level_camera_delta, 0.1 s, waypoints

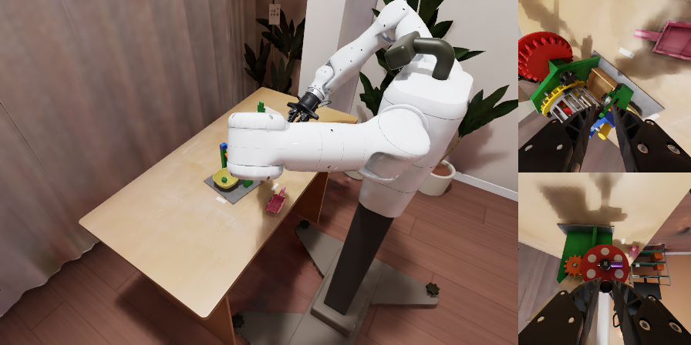R 119 685 975, -60 50 -62, 72 0 -70, 16. L -7 704 807, -21 80 56, -20 52 -83, 28. Camera 856, 0 69 72, 100 0 0

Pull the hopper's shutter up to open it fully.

R495501504501501500484 L499500500500500500501
